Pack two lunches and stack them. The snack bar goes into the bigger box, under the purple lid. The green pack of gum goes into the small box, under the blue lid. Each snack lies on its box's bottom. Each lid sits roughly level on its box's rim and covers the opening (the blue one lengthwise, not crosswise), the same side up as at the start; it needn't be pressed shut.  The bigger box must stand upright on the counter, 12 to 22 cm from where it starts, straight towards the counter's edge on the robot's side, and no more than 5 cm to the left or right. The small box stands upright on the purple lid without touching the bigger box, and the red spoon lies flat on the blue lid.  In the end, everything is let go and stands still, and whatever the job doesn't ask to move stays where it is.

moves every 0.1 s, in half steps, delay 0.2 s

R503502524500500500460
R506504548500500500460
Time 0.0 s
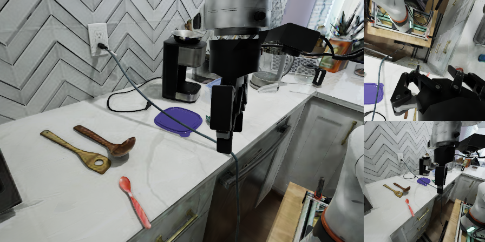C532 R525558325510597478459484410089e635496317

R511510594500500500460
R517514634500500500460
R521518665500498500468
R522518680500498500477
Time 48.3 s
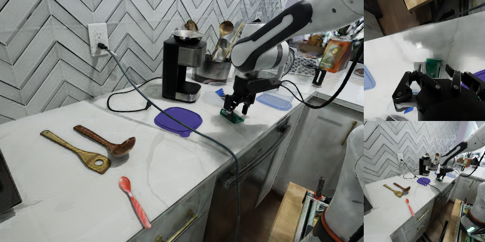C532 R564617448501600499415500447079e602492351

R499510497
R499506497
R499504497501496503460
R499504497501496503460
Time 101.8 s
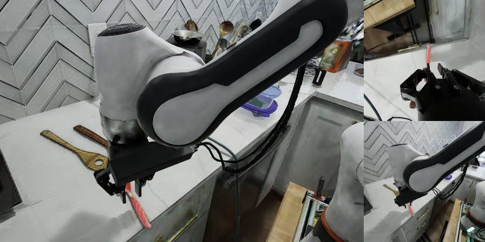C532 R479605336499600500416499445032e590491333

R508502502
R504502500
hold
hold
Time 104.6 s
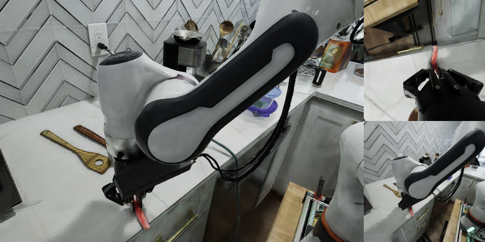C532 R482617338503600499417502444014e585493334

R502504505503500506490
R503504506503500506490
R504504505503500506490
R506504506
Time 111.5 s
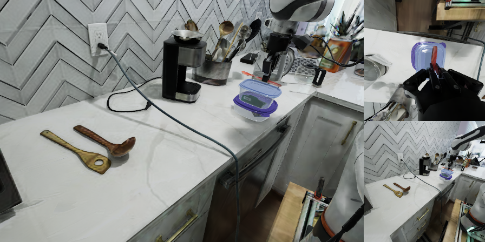C532 R589580460496600502440499420014e620491344

R497542505
R495532509506500501490
R495524509506500501490
R497516510506500501517
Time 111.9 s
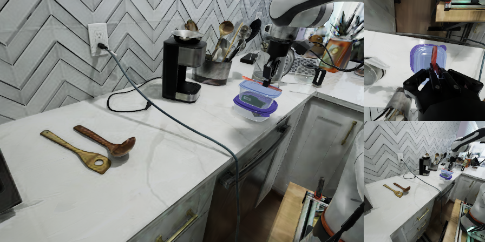C532 R589584459496600501440498420014e620491344

R497512510506500501517
R497512510505500503517
R497512510505500503508
R499512506
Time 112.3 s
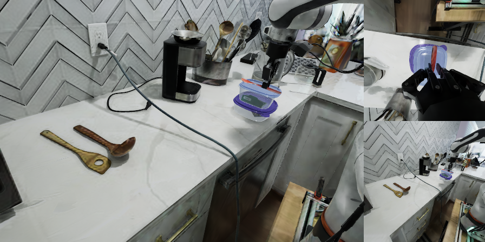C532 R589585460496600502440499420031e619491344

R498508504
R499504502
hold
hold
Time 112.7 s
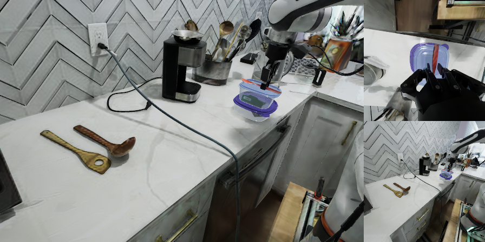C532 R589586460495600503440500420031e619491344

hold
R503480499
R503462499
R503428495500500500540
R503398486500500500540
R506382472498500499540
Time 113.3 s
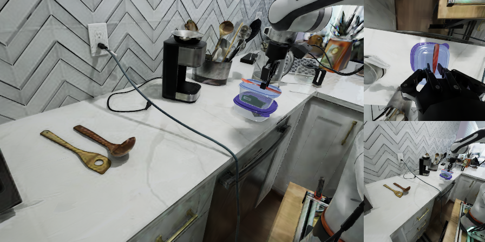C532 R589584462494600504440500420034e620491343

R511376463497500496537
R515396463498502495528
R516418466498504495519
R517448473497504494510
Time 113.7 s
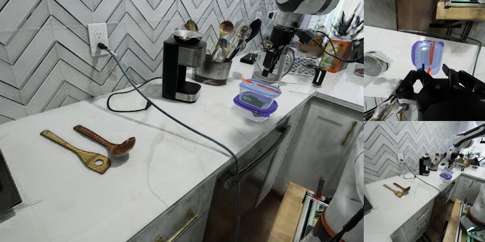C532 R588568459492600505442499418070e623492340

R517470477498504492500
R516482483496504491500
R515488485497504489500
R515488485496506491500
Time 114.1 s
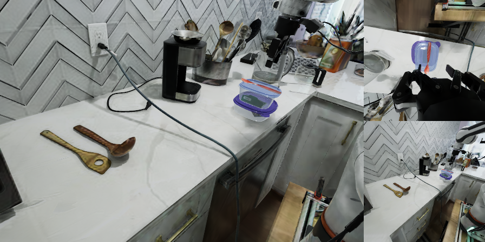C532 R588564458491599505442499418080e626492338

R514488487496506491500
R510488490498504492500
R508490493
R505494496
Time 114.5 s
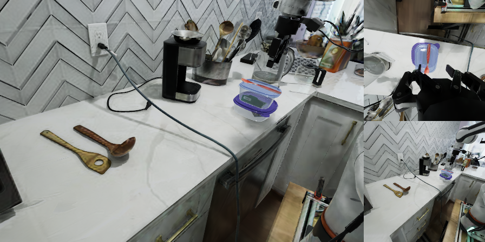C532 R589562456495600503441500419080e626492338

hold
hold
hold
hold
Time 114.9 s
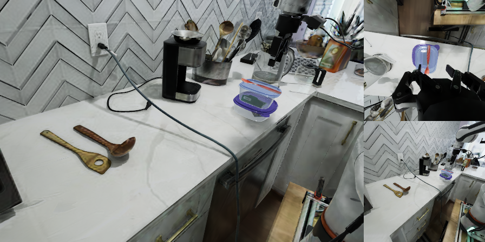C532 R590562456496600503440500420080e626492338

hold
hold
hold
hold
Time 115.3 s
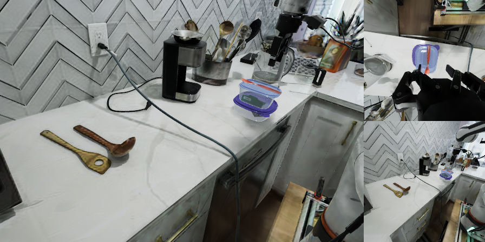C532 R590562456496600503440500420080e626492338

hold
hold
hold
hold
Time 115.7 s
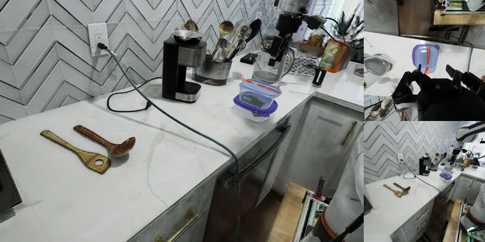C532 R590562456496600503440500420080e626492338

hold
hold
hold
hold
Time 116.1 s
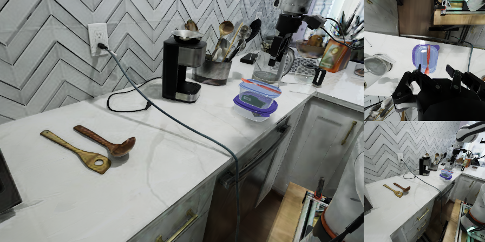C532 R590562456496600503440500420080e626492338

done
